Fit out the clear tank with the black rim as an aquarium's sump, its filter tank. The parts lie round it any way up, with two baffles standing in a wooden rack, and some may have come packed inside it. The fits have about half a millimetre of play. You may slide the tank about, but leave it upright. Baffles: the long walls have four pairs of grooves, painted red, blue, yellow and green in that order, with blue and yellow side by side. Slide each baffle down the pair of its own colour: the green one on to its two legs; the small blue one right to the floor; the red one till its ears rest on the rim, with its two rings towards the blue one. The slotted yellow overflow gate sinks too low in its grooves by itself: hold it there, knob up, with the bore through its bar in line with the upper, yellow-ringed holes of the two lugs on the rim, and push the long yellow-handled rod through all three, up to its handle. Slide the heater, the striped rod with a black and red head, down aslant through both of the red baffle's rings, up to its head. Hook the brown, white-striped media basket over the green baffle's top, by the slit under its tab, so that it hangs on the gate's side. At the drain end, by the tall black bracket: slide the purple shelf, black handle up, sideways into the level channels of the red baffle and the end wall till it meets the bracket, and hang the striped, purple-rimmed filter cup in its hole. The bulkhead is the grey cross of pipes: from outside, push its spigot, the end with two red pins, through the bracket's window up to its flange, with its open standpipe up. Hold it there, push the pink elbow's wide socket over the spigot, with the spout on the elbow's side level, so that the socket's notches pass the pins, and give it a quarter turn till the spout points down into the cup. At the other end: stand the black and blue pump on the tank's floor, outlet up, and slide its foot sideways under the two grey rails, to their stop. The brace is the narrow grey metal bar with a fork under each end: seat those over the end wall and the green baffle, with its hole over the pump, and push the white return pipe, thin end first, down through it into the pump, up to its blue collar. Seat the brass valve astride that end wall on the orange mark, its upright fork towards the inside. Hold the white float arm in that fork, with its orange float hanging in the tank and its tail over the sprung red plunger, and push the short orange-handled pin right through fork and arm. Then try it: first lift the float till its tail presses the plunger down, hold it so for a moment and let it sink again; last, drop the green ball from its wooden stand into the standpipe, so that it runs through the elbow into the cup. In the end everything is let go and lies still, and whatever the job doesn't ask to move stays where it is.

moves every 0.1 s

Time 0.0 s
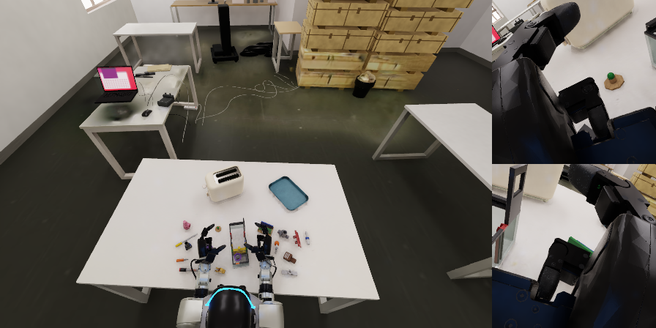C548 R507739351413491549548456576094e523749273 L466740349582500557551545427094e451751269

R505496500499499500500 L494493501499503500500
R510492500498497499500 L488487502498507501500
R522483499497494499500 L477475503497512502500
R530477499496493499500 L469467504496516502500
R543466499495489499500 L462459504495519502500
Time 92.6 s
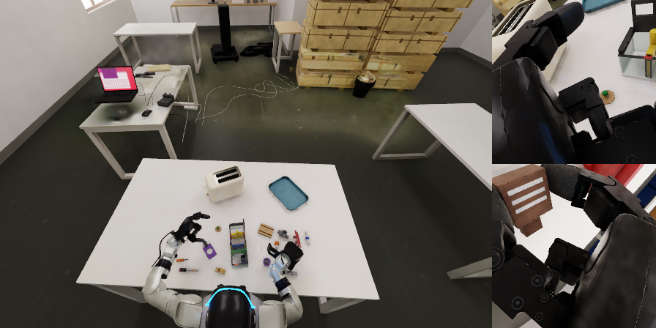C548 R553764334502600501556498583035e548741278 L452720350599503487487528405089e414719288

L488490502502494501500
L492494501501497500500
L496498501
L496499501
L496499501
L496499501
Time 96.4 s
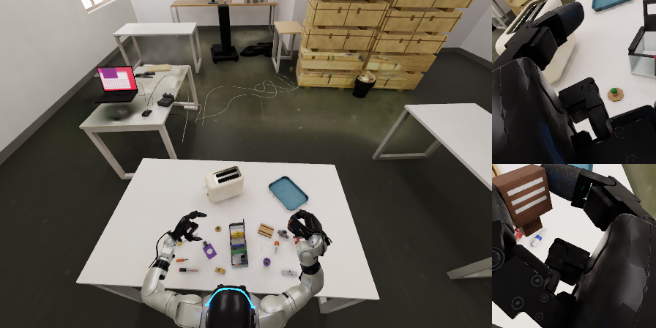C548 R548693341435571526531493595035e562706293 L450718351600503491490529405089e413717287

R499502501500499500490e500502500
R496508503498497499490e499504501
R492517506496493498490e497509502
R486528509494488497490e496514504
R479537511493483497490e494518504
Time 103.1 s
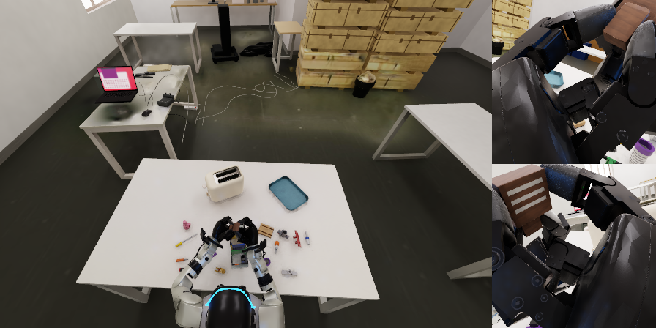C548 R491707344427432502518483597035e529746284 L483712347565428474480517403019e433738295

L499501501500499501485
L499501500500500500485
hold
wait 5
R501500500500500501520
R501500500500500501520
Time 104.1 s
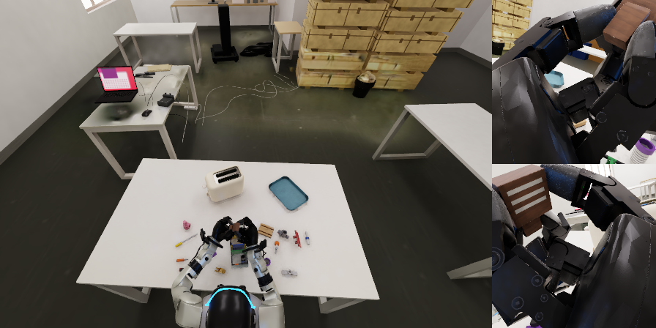C548 R491707344427432502518483597036e529746284 L483713347565429474481517403019e433738295

R501500501500500501516
R500501501500500500511
R500501501500500500508
R500501501500500500507
R500501500500500500506
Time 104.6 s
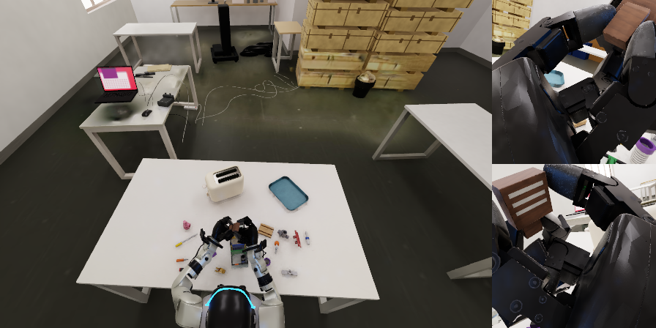C548 R491707344427431501518483597044e529746284 L483713347565429475481517403019e433737295

R500500500500500500505
R500500500500500500505
R500500500500500500505
R500500500500500500505
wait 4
R511503499 L501502499504500505490
R521505497 L502504499508501509490
R528514496502494492511 L502509497516501518490
R530519496505489485511 L502512497522502523490
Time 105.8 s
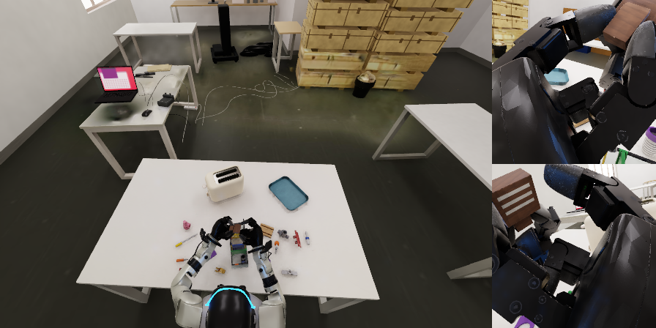C548 R498710343423436497513479597047e534745282 L484714346573441465476526406019e432736297

R530527497506483477521 L502515495527502528490
R531532499506481474519 L503517495529502531490
R530530499506482474525 L502519494531502533490
R529528500505484477520 L502519494532503533490
R524524500505487480521 L502519494531503533490
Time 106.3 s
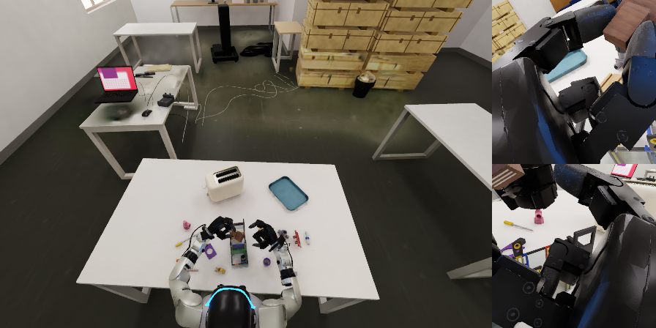C548 R509723342410469468476473593069e548738286 L486720343584498446454550427019e431729302

R522521501505489482517 L501519495531503533490
R519518500504491485517 L501519495531503533490
R517515500503493487513 L501518495532503532490
R514511501502496490512 L502517495532502532490
R512507502502498492509 L502516495532503532490
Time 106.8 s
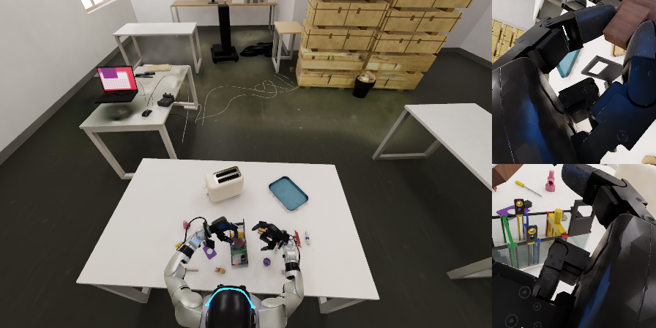C548 R515730341412488454458475587084e550733291 L487728339566562457425549456019e427722304

R510505502502499494509 L503515496530503530490
R510504501502499495507 L502515497529502529490
R508502502501500497506 L501512498526501525490
R506499502501501498505 L500510499523500522490
R505498502501502499505 L501508500520500519490
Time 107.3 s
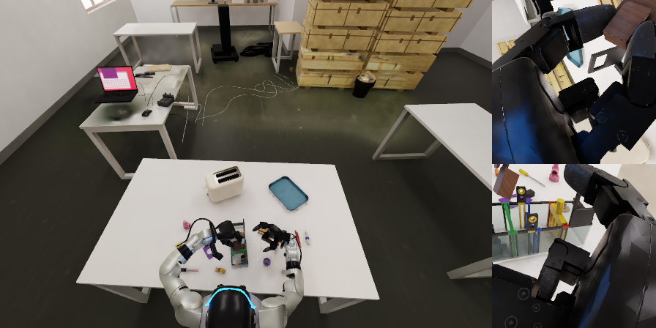C548 R516731341413493451454477586087e550732292 L488734336533593486407529477018e425716305

R505497502501502500505 L500507501519500518490
R505497502 L500507501519500518490
R505497502 L499507502518499518490
R504497502 L499507502518499517490
R503498502 L498508502518499517490
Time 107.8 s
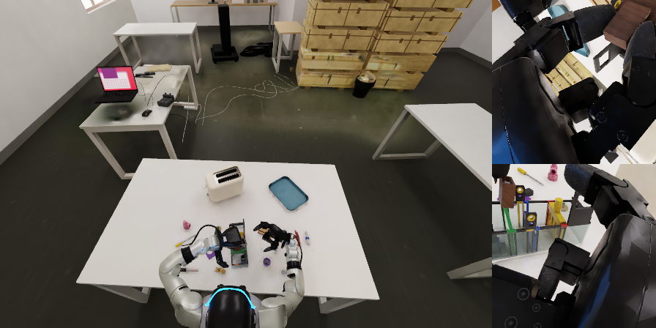C548 R517731341412494452455476586088e550732292 L489738334507599512401509486018e425715305

R502498501 L499509502516500514490
L500510503513499512490
L499507504508499507490
L499502505504498503490
L498499505
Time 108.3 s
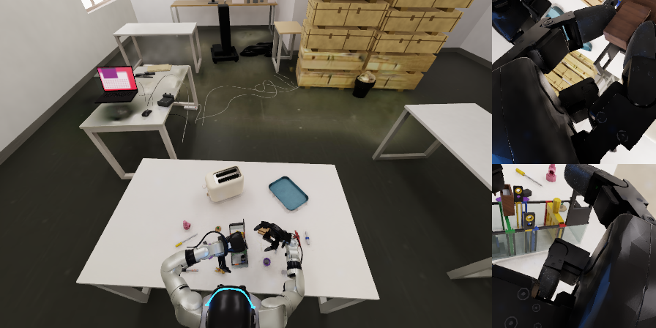C548 R518731341412493453456476586088e550732292 L489742334495597525401498488018e426715306

L498498505
L499498505
L498498505
L498499504
L499498503
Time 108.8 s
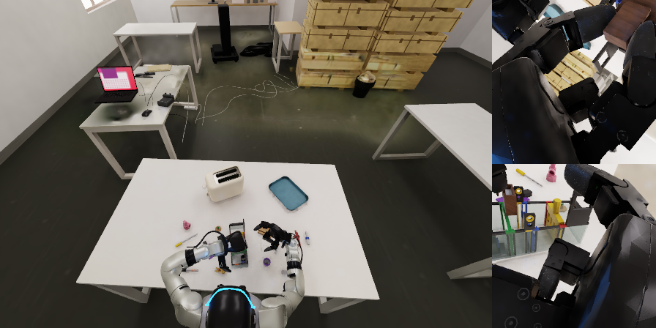C548 R517731341412493453455476586088e550732292 L489742334495597525401498487018e426715306

L499499502
hold
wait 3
L500503501
L500506502500500499490
L500506501
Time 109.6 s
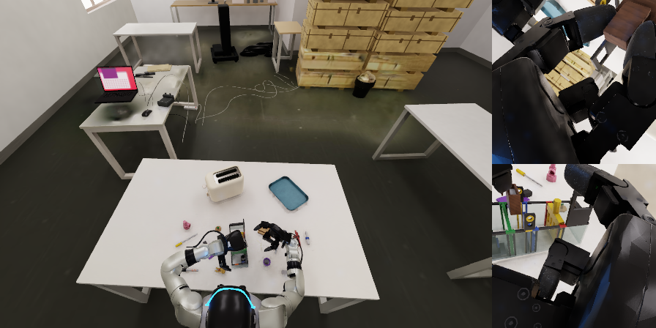C548 R517731341412493453455476586088e550732292 L489742336495596526401499486018e426716306

L501507499
L501507498
L501508498
L501508498
L502506498
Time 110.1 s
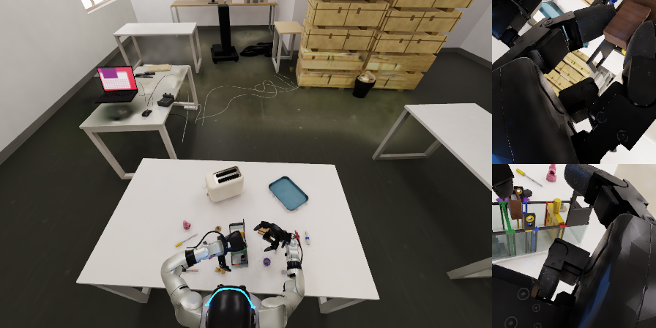C548 R517731341412493453455476586088e550732292 L489744336495596526401499486018e426717306

L502504498
L501503497
L501502497
L501502497
L501501498
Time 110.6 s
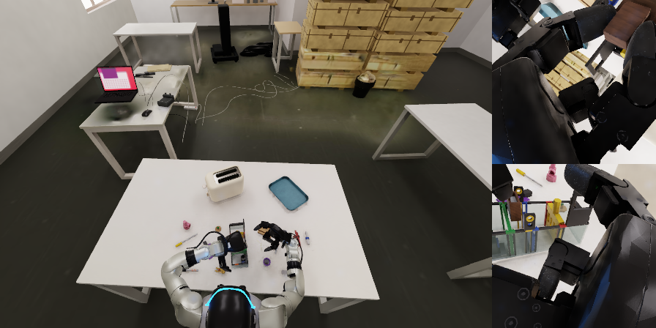C548 R517731341412493453455476586088e550732292 L489745335495596526401499486018e426717306

L501501498
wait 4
L500505500
L500509500
L500511501
L500510501501499500490
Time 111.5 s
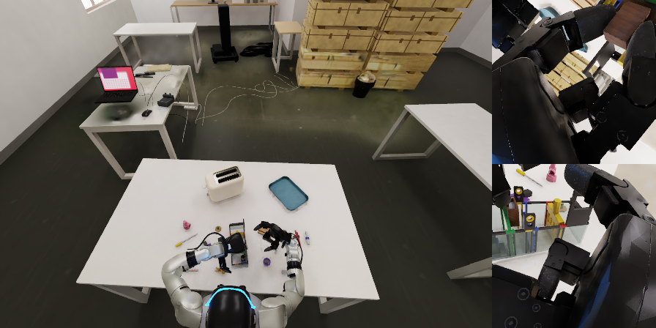C548 R517731341412493453455476586088e550732292 L489748335496597526401499487018e426719305

L500507501
L499507501
L500507501
L499508501
L500505501
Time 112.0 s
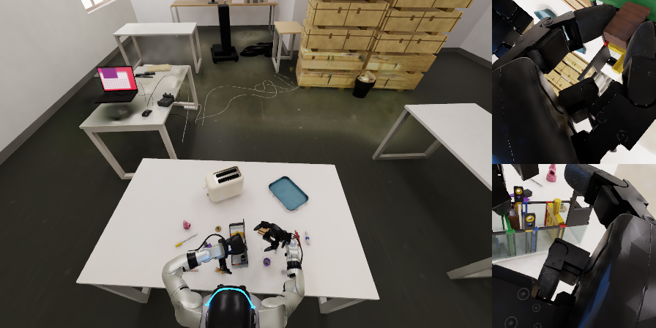C548 R517731341412493453455476586088e550732292 L489751335496596526401500486018e427720304

L499503501
hold
hold
hold
L499501501500500500521
L499500501500500500521
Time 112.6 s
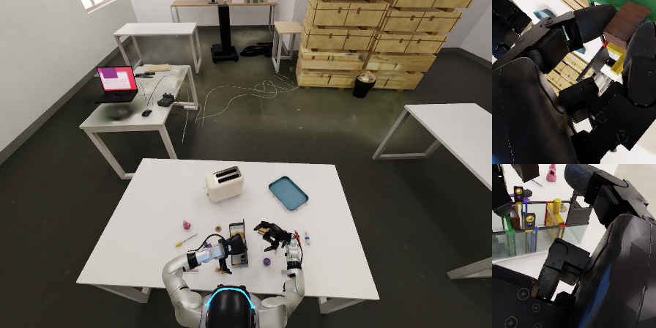C548 R517731341412493453455476586088e550732292 L489751335496596527401500486021e427721304

L500500500500500500518
L500500500500500500512
L500500500500500500509
L500500500500500500507
L500500500500500500506
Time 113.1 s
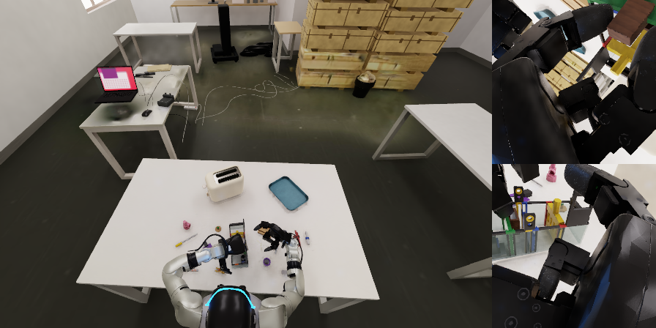C548 R517731341412493453455476586088e551731291 L489752335496596527401500487029e426721304

L500500500500500500506
L500500500500500500505
L500500500500500500505
L500500500500500500505
L500500500500500500505
L500500500500500500505
L500500500500500500505
L500500500500500500505
R504503497500502494500 L500498496500500500505
R508507495501504489500 L501495492500500500505
R513512490502507480495 L502491486500500500505
R516516487502509475495 L503488484501500499505
R522520483503512468488 L502480487500500499505
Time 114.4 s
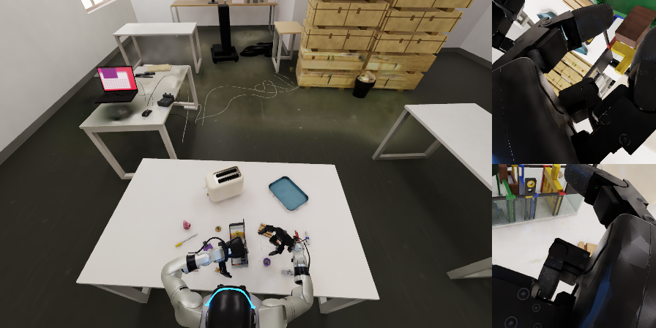C548 R524736337409517462460487590087e558728284 L490749331496596527401500487029e426720304

R523521481504513465489 L502472492501500499505
R527521481505515462484 L501472496500500500505
R527519482506515461488 L501475498500500500505
R526520483506515461484 L500485499499500500505
R527520484507515461488 L500493500499500499505
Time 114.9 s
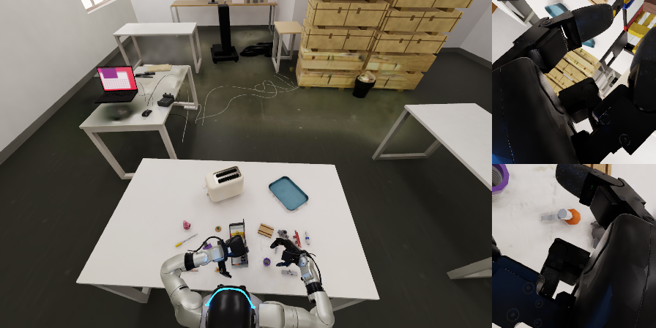C548 R535746327425562479475503597069e567716268 L490740329496596527401500487029e426717305

R526518486507514463485 L500498500500500499505
R526516488507513465490 L500499500500500500505
R527515489507513466487 L500499500500500500505
R528515489507513466490 L500499500500500500505
R525512492506512469489 L500499500500500500505
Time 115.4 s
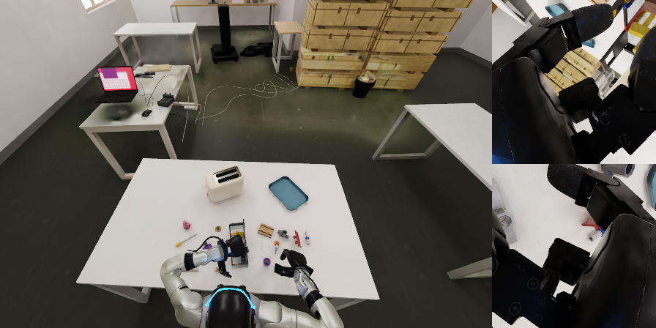C548 R546755319468595495499505600050e568703261 L490739329496596527401500487029e425717305

R523511493505510473493 L500499500500500500505
R519510493503508479493 L500499500500500500505
R517511491501507483495 L500500500500500500505
R513508494501505489500 L500500500500500500505
R510506495500503492500 L500500500500500500505
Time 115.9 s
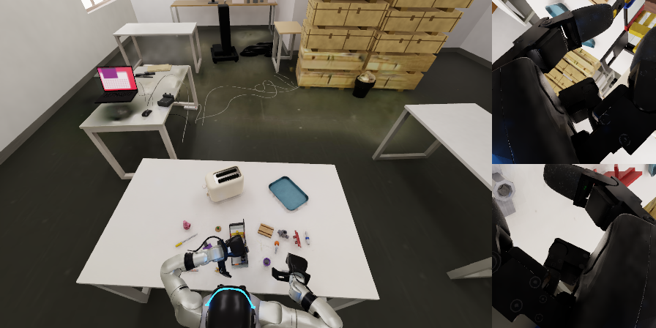C548 R551758316491600499509501600043e569704262 L490739329496596527401500487029e425717305

R508504497500502494500 L500500500500500500505
R507503498501502494500 L500500500500500500505
R507503498501502495500 L500500500500500500505
R507504498501502495500 L500500500500500500505
R506502499501501496500 L500500500500500500505
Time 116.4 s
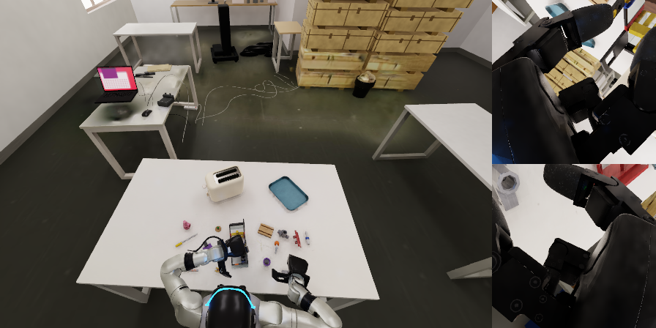C548 R553759315496600500511501599043e568705263 L490739329496596527401500487029e425717305

R505502500501501497500 L500500500500500500505
R504501500 L500500500500500500505
R504501500 L500500500500500500505
R504501500 L500500500500500500505
R504500500 L500500500500500500505
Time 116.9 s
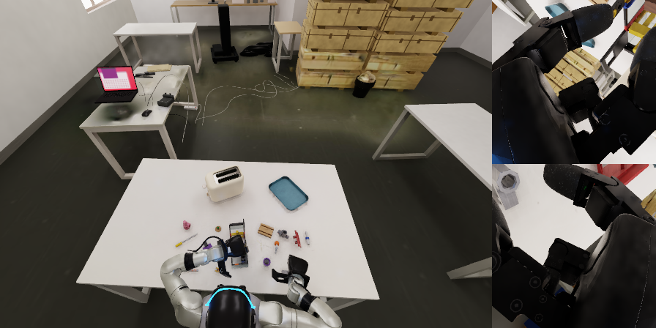C548 R553759315498600500511500599043e568706263 L490739329496596527401500487029e425717305

R503501500 L500500500500500500505
R503500500 L500500500500500500505
R502500501 L500500500500500500505
L500500500500500500505
L500500500500500500505
